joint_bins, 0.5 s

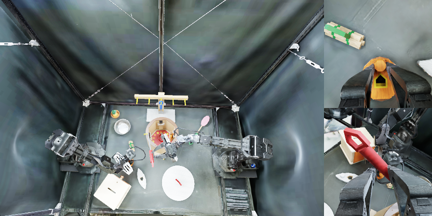R joints -11 -8 23 76 31 -105, -17 20 303, -35 87 -36, 83 46 31, 18. L joints -22 -4 51 45 43 -101, -7 190 48, 40 -30 -87, -70 -71 -8, 16. Camera -204 -17 1252, 44 0 -90, 3 -100 1

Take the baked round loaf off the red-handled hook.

128 128 128 128 128 128 60 128 128 125 127 128 129 154
